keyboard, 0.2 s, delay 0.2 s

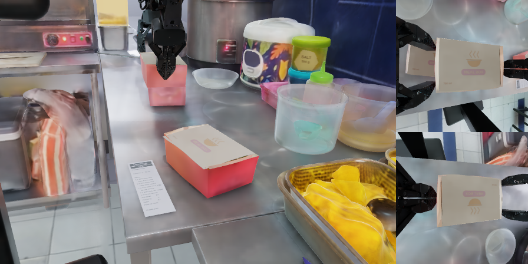R -87 262 971, -9 92 38, 97 1 23, 0. L -132 269 1175, 10 91 -39, -97 0 -24, 75. Camera 399, 1 41 91, 100 -3 0

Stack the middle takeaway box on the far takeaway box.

R> a1 w11 L> d1 w12 x1
